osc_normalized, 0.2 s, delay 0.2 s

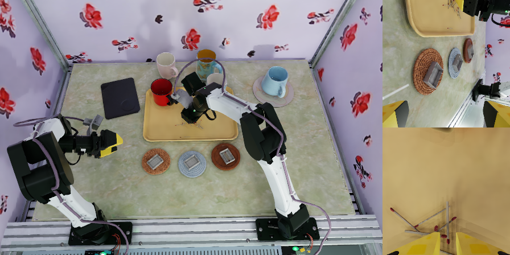R 437 11 30, 24 30 -92, 79 -61 1, 14. L 269 262 117, 19 -86 -47, -6 -49 87, 68. Camera -158 16 955, 51 -1 -86, -2 -100 0

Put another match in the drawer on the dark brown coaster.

[-0.005, -0.002, 0.000, -0.005, -0.003, -0.008, 0.69, 0.000, 0.000, 0.000, 0.000, 0.000, 0.000, -0.45]
